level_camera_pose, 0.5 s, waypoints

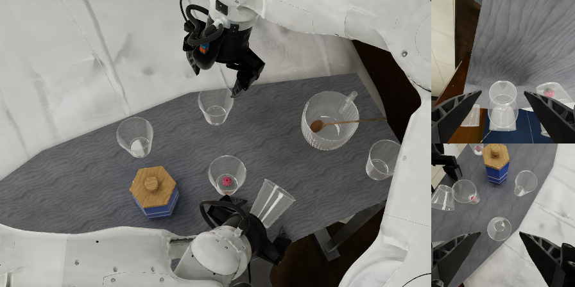R 5 830 455, -16 97 -21, -81 0 59, 81. L 87 949 236, 39 75 54, -81 0 59, 81. Camera 967, 0 93 37, 100 0 0
R501708364484597479419500559081 L522737309539575554419500559081

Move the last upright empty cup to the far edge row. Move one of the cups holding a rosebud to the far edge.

R513703359474595482433495574081 L517725307539575554419499559081
